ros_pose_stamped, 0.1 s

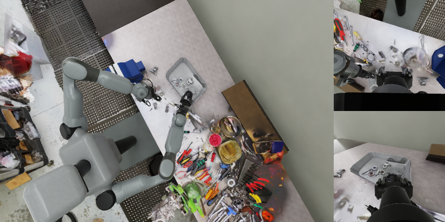R 754 115 36, 61 50 -62, 59 -80 -7, 47. L 518 212 130, 28 -13 -95, -33 92 -23, 81. Camera 482 -3 1325, 4 6 -100, 88 -47 0
right_pose: {position: {x: 0.7536, y: 0.1145, z: 0.0358}, orientation: {x: -0.859, y: -0.266, z: -0.405, w: 0.166}}
right_gripper: {position: 0.0469}
left_pose: {position: {x: 0.5179, y: 0.2115, z: 0.1302}, orientation: {x: -0.183, y: 0.970, z: -0.093, w: 0.129}}
left_gripper: {position: 0.0809}

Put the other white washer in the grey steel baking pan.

right_pose: {position: {x: 0.7541, y: 0.1135, z: 0.0390}, orientation: {x: -0.858, y: -0.267, z: -0.406, w: 0.167}}
right_gripper: {position: 0.0480}
left_pose: {position: {x: 0.5178, y: 0.2115, z: 0.1301}, orientation: {x: -0.182, y: 0.970, z: -0.093, w: 0.129}}
left_gripper: {position: 0.0819}
